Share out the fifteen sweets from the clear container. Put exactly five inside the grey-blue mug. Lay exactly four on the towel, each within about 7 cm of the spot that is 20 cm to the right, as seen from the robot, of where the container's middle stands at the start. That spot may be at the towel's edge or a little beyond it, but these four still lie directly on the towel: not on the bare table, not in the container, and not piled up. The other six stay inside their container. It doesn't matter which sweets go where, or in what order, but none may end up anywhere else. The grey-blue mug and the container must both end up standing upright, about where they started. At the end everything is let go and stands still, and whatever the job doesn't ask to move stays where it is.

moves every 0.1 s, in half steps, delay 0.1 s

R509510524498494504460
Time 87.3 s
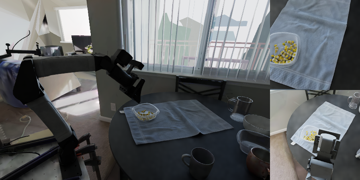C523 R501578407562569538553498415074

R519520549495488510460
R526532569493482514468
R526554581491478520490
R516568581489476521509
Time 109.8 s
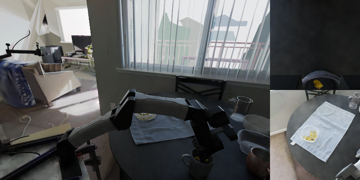C523 R572626359545589499499499400013

R505504490
R503508490
R503510490500502502500
R501512490
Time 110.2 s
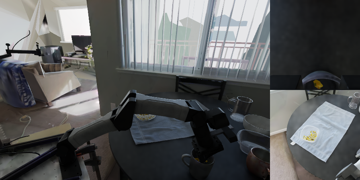C523 R572627359544590499499499400013

R501508490
R501502490
R498502492
R498502494
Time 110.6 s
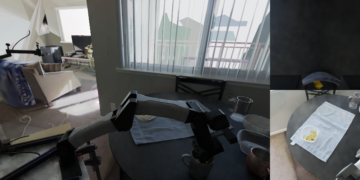C523 R572628358544590499498499400013

R498502492
R498500492
R498500494
R498500494
R498500496
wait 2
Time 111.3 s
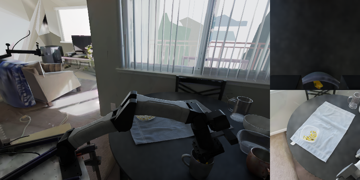C523 R572628358544590498498499400013

hold
hold
R500500502500500502514
R500500502500500502508
hold
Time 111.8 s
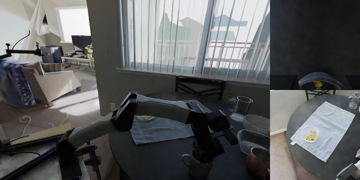C523 R572629357544590498498499400021

R494500502502500502495
R492496502
R496494502
R496494502
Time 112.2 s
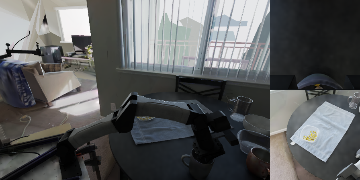C523 R572629357544590498498499400020

R496494502
R502448500500500492500
R506400500499500482500
R508354500499500472500
R510356501499500472500
R516326501500500464500
R511334521500494466500
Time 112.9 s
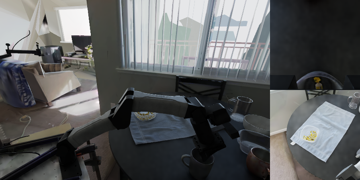C523 R572619357549587498498499400020

R504344542500486468500
R496380570499476476500
R491412592501468482500
R484446613501460490505
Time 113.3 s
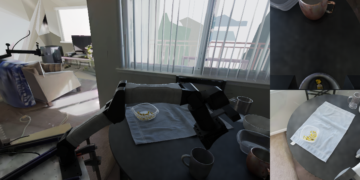C523 R573605360557582500501499400020

R482474617500458496505
R482482611500458496500
R481478603502460494500
R479476597502460494500
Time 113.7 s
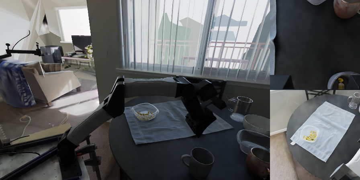C523 R569606376553584510519500402025

R479468597502460492500
R479458601503460488500
R473460603503460488500
R469464603505458490500
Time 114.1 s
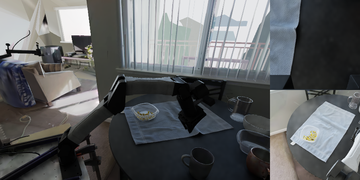C523 R564610389546587519536502407025

R473460603505458488500
R473458599507460486500
R467462596507460488500
R463464596507460488500
